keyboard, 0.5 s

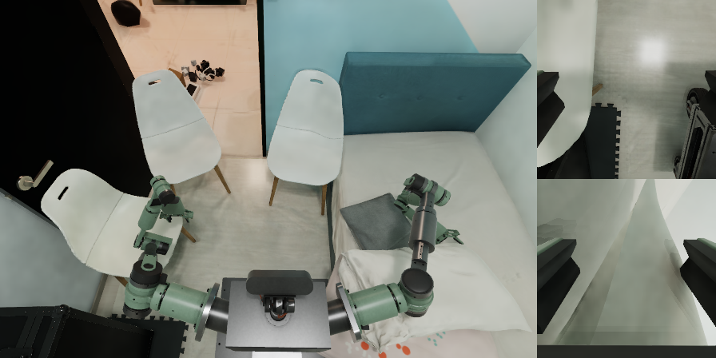R 880 1302 469, 79 35 -50, 55 -75 35, 61. L -434 1231 579, -2 100 -2, 100 2 1, 75. Camera 1353, -1 83 55, 100 1 0

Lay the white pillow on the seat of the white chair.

R> r6 w1 l1 x40
